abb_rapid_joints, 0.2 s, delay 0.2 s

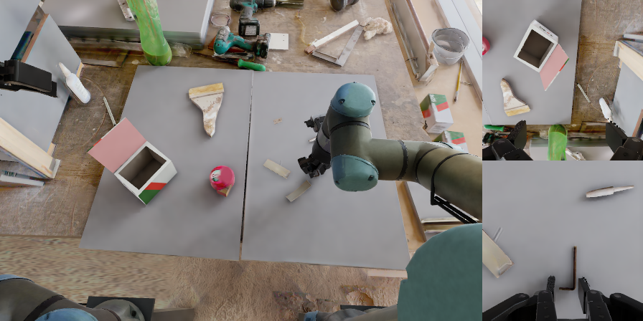R joints 87 -83 131 -138 -90 161, 418 -193 40, 0 0 -100, 29 -96 0, 29. L joints 72 -126 112 -103 -81 -14, 374 363 422, 46 2 -89, 2 100 3, 88. Camera 75 1 765, 46 3 -89, 3 -100 -2
T_ROB_R: MoveAbsJ [87.1,-82.8,130.8,-138.0,-90.1,161.0], vmax, fine, tool0;
T_ROB_R: g_MoveTo 28.8;
T_ROB_L: MoveAbsJ [71.6,-126.0,112.4,-103.1,-81.3,-14.4], vmax, fine, tool0;
T_ROB_L: g_MoveTo 87.6;

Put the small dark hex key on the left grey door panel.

T_ROB_R: MoveAbsJ [87.1,-82.2,131.1,-139.0,-90.1,161.0], vmax, fine, tool0;
T_ROB_R: g_MoveTo 28.2;
